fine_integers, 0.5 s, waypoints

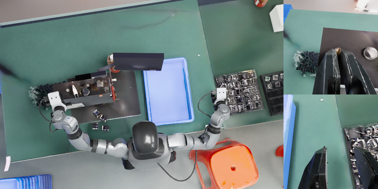R 240 -408 149, 76 -6 -64, -8 -100 0, 35. L 299 387 376, 84 8 -54, 10 -99 2, 7. Camera -73 42 2013, 19 -3 -98, -14 -99 0
24035,-40838,14917,28170,-1189,13088,3484,29890,38652,37590,-27238,-1513,-14905,710

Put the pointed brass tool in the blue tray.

24032,-40773,14969,28156,-1187,13104,3614,30105,38408,40787,-26966,-1091,-15289,0
